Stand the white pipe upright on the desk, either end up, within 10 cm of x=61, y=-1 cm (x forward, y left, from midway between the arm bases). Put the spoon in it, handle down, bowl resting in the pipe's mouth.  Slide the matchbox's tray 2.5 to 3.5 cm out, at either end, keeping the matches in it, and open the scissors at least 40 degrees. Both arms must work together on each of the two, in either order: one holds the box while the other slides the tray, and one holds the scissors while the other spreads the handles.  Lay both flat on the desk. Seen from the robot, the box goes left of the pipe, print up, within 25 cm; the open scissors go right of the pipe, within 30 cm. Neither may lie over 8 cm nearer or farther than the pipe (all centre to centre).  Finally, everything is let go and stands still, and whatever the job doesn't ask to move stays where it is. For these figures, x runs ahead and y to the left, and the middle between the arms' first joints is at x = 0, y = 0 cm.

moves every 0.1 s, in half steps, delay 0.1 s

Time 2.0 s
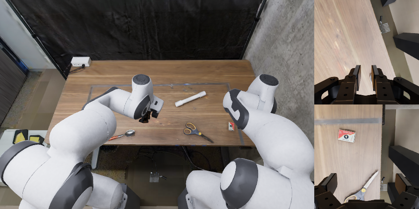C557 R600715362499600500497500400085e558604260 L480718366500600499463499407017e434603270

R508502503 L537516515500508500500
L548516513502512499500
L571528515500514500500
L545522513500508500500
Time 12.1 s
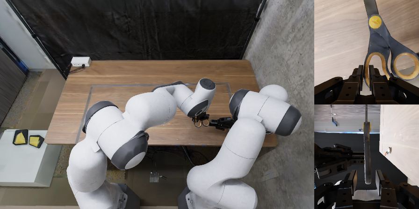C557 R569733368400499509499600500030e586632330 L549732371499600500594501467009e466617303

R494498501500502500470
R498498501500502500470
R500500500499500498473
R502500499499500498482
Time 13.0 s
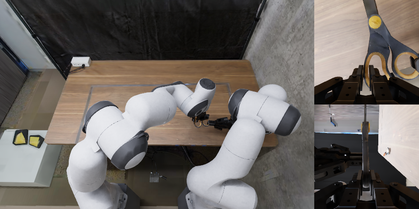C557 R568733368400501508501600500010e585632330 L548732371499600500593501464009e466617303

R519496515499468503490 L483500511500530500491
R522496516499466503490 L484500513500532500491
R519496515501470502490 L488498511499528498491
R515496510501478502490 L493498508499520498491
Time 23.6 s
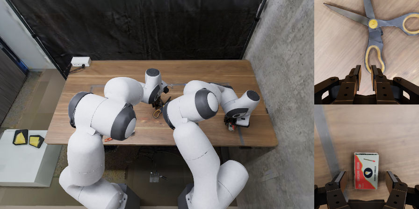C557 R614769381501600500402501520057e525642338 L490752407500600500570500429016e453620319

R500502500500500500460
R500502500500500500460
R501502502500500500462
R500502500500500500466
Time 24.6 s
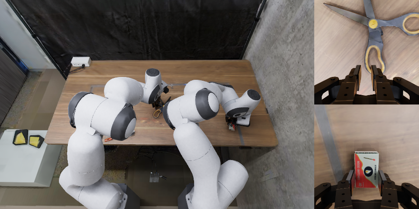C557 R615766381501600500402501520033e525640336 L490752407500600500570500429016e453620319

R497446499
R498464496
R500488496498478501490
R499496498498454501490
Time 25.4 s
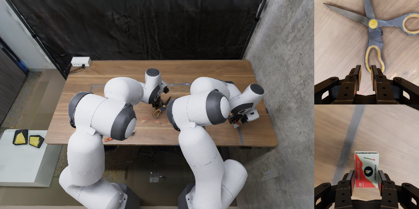C557 R614756381500600500410500456033e530629329 L490752407500600500570500429016e453620319

R504500500502398499490
R503502501502396499490
R502502499500396500490
R504500498500396500490
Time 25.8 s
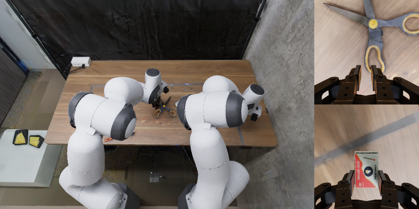C557 R614756381500600500469500405033e540622325 L490752407500600500570500429016e453620319

R504498500500396500490
R501500502501394502490
R503500501501396502490
R504500500502396499490
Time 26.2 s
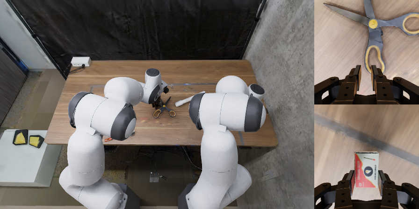C557 R614756381500600499548500412033e549617321 L490752407500600500570500429016e453620319

R504500500502396499490 L495498498503496496506
R500500500500396500490 L490496498504492491506
R503500501500396500490 L479492495508484480500
R503498501501396502490 L474488493511480474500
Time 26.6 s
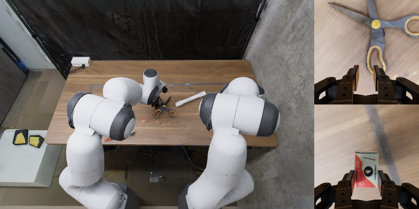C557 R613756381500600499593500464033e555615318 L489752407502600502572500431022e452620319

R503500501501420502490 L470488491511478469500
R504500500500442500490 L474488489509478470500
R487496505502466499490 L476486492508478469500
R469494510502484499490 L474486493508478469500
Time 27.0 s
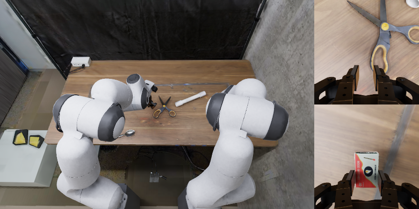C557 R614756381500600499597500526033e560614316 L483750406520597511582489444022e445615316

R448488513500482500490 L478488493507482469500
R436488516500478500490 L481490494505484475500
R434486516500478500490 L487490496504486478500
R438488512502480499490 L487488496504488478500
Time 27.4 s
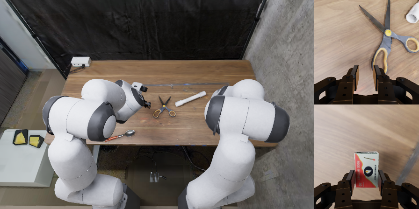C557 R602754384499600499591501542033e558612312 L477747405538590520586473457022e439613314

R439488514501478497490 L486488494504488478500
R434488516500476500490 L485488497504488478500
R456490512500486500490 L491492496502494486500
R460490510500486500490 L492492497502494486500
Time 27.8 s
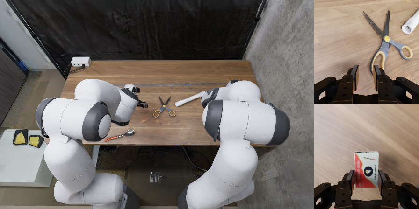C557 R588752387500600500582500557033e556610308 L474746405549583526585461465022e435612312

R452488512499480498490 L487490498501490481500
R428486517500476500490 L482488496503488476500
R455490512500486500490 L487492496502492486500
R463492511500488500490 L492490497502494486500
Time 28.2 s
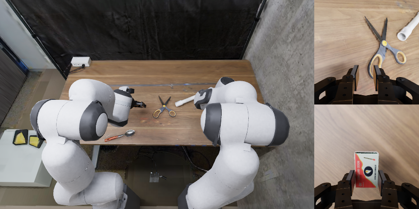C557 R577750389500600500574500568033e554609306 L470745404557577530582451471022e433612312

R452488512500480500490 L492488497501492479500
R426484518500476500490 L480488497500490475500
R455490512500486500490 L483494498502492486500
R464492512499486498490 L493490499502494486500
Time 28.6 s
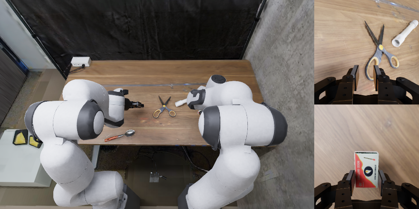C557 R567749391499600500564501577033e553609305 L468743404564570533577441476022e430611311

R451490514499480498490 L495488498501492479500
R426486518500476500490 L480488497500490475500
R455490512500486500490 L483492498502494486500
R465490511500486500490 L492492497499494485500
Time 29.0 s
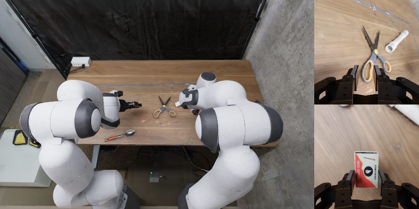C557 R554747394500600499552501585033e550609305 L464742403571560537569430481022e427611311

R452488516500480500490 L491488500499492480500
R426486518500476500490 L478490498500492475500
R455492512500486500490 L484494499501496484500
R464494514501486497490 L491492500501496484500
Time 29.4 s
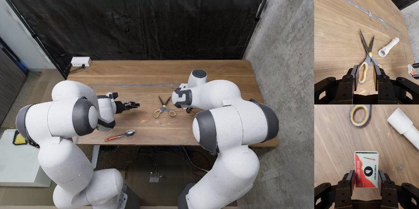C557 R543745396499600499539501592033e548609305 L461740402576551540560421486022e424612312

R452490516502480499490 L491488500499494480500
R424486519500476500490 L479488499498492474500
R455492512498486501490 L483496498499496485500
R465492516499488498490 L491492500499498485500
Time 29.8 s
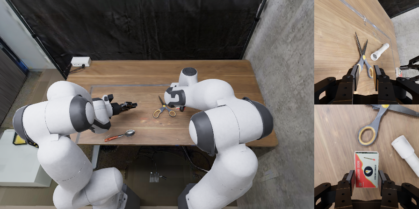C557 R532743399500600500526500597033e546610306 L458739402581541542549413490022e421613314

R450490517500480500490 L489486501498496479500
R424486519500476500490 L478488500498494474500
R453492513500486500490 L482496500501496484500
R464494514500486500490 L491490500499498485500
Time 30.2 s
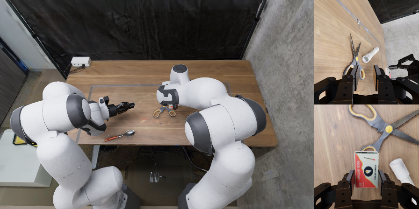C557 R520741402500600500512500599033e543611307 L455738401584530544537407493022e417615316

R452490516500480500490 L489486501498498479500
R425486521499476498490 L478488500498496474500
R452492516499486498490 L482496500498498483500
R463494515500486500490 L489492501499498485500
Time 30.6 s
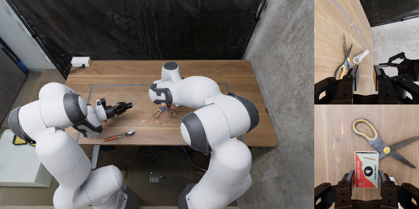C557 R510739404500600500499500600033e540612309 L453736401587520545524403496022e413618319

R454490515500480500490 L489484501498498479500
R427486520500476500490 L479488499498498474500
R451492514499486498490 L482494500499500485500
R461494516500486500490 L499492507499500489500
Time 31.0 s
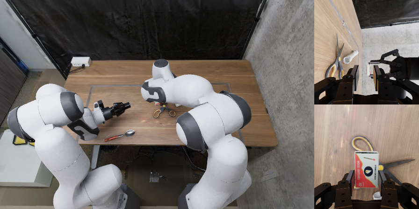C557 R499737406500600500485500599033e537614311 L450735400588509546510401499022e409621322

R452490516500480500490 L510488511499500489500
R427486520500476500490 L511492512500498487500
R454492515499486498490 L504496512500498491500
R467494515501488497490 L515494515
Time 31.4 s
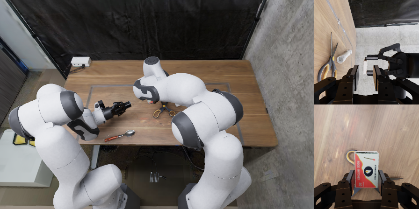C557 R487735409500600499470500595033e533617315 L451734401589502546502400501022e407624324

R469492514502486499490 L523494517
R455490512500486500490 L528496519
R467494510500490500490 L522498516
R479494511500492500490 L513496511
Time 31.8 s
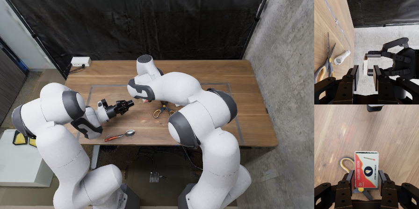C557 R480734411500600500462500592033e531619317 L455734404589501546501400501022e408624325

R484496508500494500490 L509498509
R484496508499494498490 L510498511
R487498509 L510498511
R486496507502496499490 L510496511
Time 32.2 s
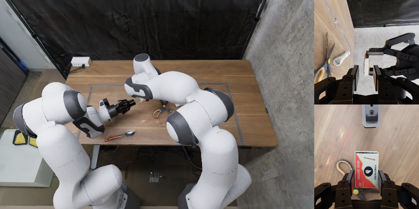C557 R476734412500600499457500590033e529620318 L457734405589501546501400501022e409624326

R487496505502496499490 L507496510
R487496505500494500490 L507498510
R490498507 L506498508
R497498506 L504498507
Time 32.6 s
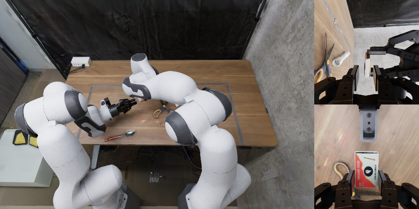C557 R473733413500600500453500588033e528621319 L459734406589501546501400501022e410624326

R500498504 L501496506
L500496504
L500496504
L500496504
L499498503
L499498503
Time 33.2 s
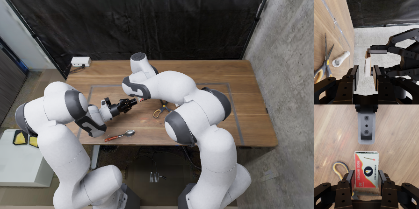C557 R473733413500600500453500588033e528622319 L460734406589501546501400501022e410625327

L499496503
L500496504
L500496504
L500496504
L500496504
L500496504
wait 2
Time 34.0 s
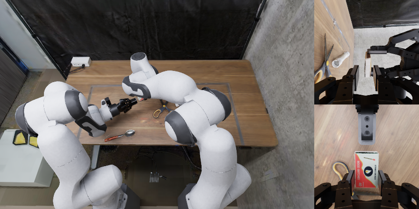C557 R473733413500600500453500588033e528622319 L460733407589501546501400501022e410625327

hold
L503498501
L505496502
L511496503
L513498507
L512500505
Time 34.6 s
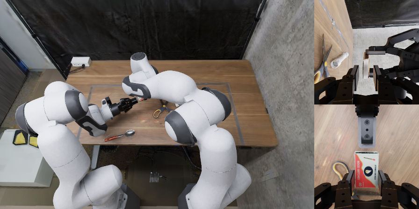C557 R473733413500600500453500588033e528622319 L461733408589501546500400500022e410624327

L506500503
L504500503
hold
hold
hold
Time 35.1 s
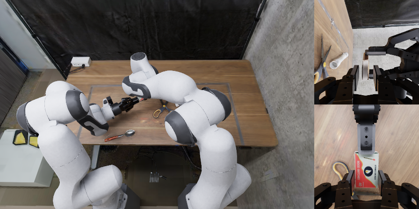C557 R473733413500600500453500588033e528622319 L462733408589501547501400500022e411624327

hold
hold
hold
L501500502
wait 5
L500500500500500500478
L500500500500500500478
L500500500500500500481
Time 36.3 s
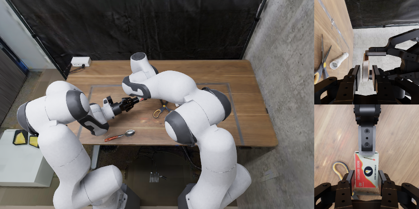C557 R473733413500600500453500588033e528622319 L463733409588501547501400500015e411624327

L502498499500500500490
L500498500499500498492
L500500500499500498492
L500500500499500498492
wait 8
L496498497
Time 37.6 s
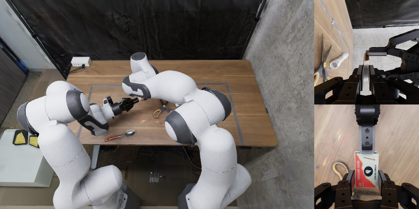C557 R472733413500600500453500588033e528622320 L462733408588501547500400501008e411625327

L494498497
L486498491
L480498488
L482498487
L485498490
L487498493
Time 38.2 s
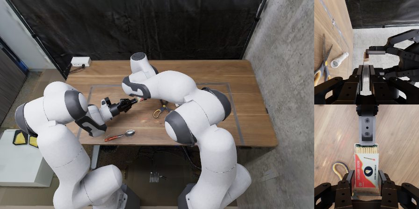C557 R472733413500600500453500588033e528622319 L460733407588500547500400501008e410624326

L485498490
L486498491
L489498492
L490498494
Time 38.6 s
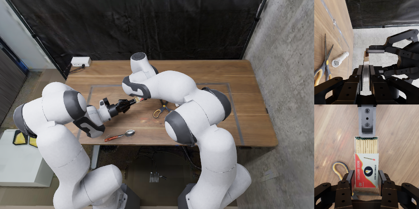C557 R472733413500600500453500588033e528622320 L457733406588500547500400501008e409624326

L492498493
L495498494
hold
hold
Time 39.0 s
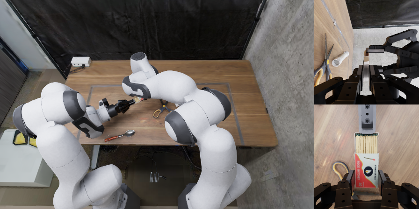C557 R473733413500600500453500588033e528622319 L456733405588500547500400501008e409624326

hold
L499498498501500502522
L499500498501500502522
L500500500500500500521
L500502500501500502512
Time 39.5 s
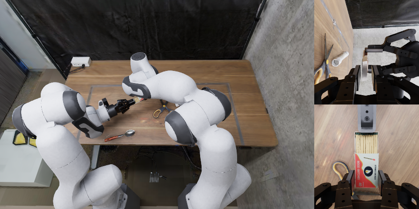C557 R473733413500600500453500588033e528622319 L456732405588501547500400501022e409624325

hold
hold
L487504493
L475504486
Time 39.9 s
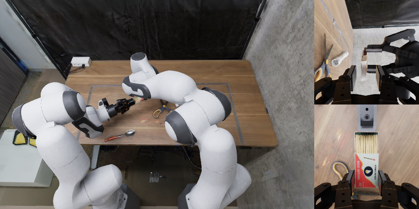C557 R473733413500600500453500588033e528622319 L456732405588500547500400501030e409623325

R491510505 L450502474
R481522510 L439500466
R479524511 L448502471
R470534520 L458502477
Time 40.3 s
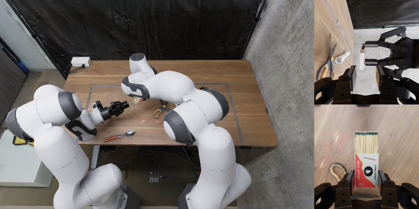C557 R470736415500600499453501588033e526624322 L446732400588501547501400501030e405623323

R464540526 L464502478
R453554531 L453502475502500504500
R470536520 L467500481
R474530518 L485502485505502509500
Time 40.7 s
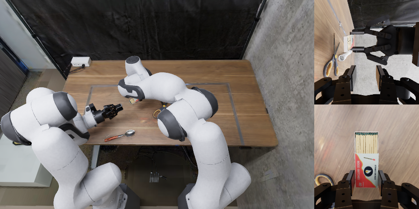C557 R463745419500600499453501588033e521632328 L437733395588502547502400500030e403622321

R472534519 L496506488506502515500
R459558526 L487508484506502520500
R470544520 L491504487505500513500
R480538517 L499506489507502517500
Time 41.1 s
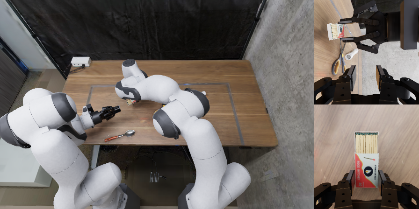C557 R457754423500600499453501588033e517641333 L435733392588508546511401497030e404620318

R484544513 L504512491510502524500
R480560513 L503508489509502525500
R485556510 L503506485510504528500
R492536506 L502512483511506535500
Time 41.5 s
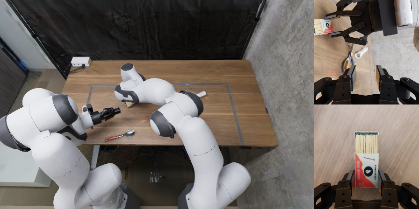C557 R453764425500600499453501588033e514650337 L435734390587519546526404490030e408616313

R498522501 L504512482512508536500
R497520504 L504510482512508536500
R499508503500500500523 L501514481512510536500
R499504503500500500523 L501512481511512537500
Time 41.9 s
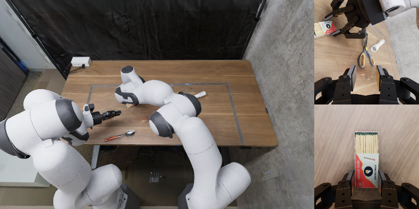C557 R453768426500600499453501588033e513653338 L436736387582537543549415479030e415611306

R500502500500500500523 L504510482510514536500
R500502500500500500522 L504510482510514536500
R500486500500500500515 L503512480510516536500
R500472500500500500506 L501512481510516536500
